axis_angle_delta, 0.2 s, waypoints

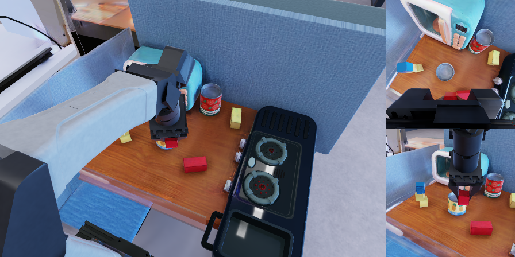R 312 17 107, 44 20 -88, 44 -90 1, 26. Camera 11 -168 592, 57 24 -79, 39 -92 0

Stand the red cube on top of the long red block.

position: -0.3 -2.5 -1.0; rotation: 0.26 -0.05 0.97 2.4; gripper: 1.5
